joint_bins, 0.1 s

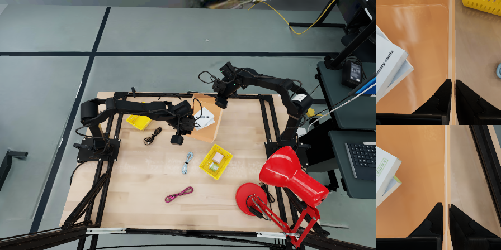R joints -48 110 81 -41 -15 -29, 295 -136 99, 7 41 -91, 96 -27 -5, 3. L joints 17 106 71 -26 14 29, 80 19 99, -11 -53 -84, -96 28 -5, 3. Camera -262 14 928, 42 1 -91, 2 -100 0

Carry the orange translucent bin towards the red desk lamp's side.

125 126 125 128 127 126 0 127 132 133 127 128 127 0
